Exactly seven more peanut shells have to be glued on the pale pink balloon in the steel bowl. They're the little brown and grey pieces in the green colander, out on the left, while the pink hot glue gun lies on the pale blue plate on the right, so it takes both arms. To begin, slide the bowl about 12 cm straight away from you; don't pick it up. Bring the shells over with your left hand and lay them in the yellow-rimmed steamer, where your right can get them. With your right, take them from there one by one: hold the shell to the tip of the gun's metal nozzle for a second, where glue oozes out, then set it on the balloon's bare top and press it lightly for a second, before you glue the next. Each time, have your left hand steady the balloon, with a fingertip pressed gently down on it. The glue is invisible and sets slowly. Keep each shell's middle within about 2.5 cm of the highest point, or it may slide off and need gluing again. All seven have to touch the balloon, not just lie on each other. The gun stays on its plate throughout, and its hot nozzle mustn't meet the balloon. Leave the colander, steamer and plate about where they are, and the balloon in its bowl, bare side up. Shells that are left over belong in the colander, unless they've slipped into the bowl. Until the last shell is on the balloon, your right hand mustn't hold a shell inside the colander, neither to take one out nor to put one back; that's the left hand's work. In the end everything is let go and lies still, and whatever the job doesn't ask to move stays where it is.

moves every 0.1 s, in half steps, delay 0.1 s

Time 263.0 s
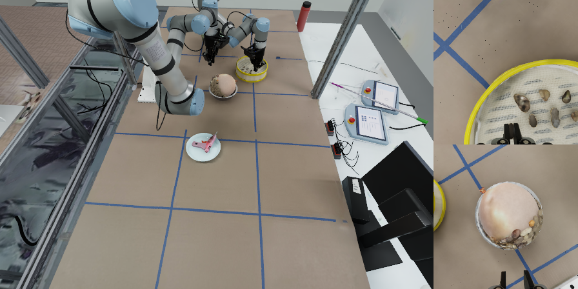C554 R496695537500600500443500418027 L570733571500600500438500578009

L496502494
L496502494
L498502495
hold
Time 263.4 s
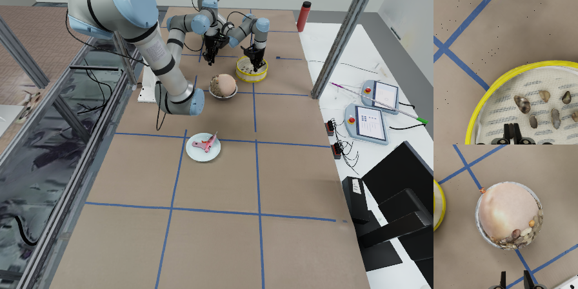C554 R496695537500600500443500418027 L570733571500600500439500579009

hold
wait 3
L501508503
L501518503
L501524503
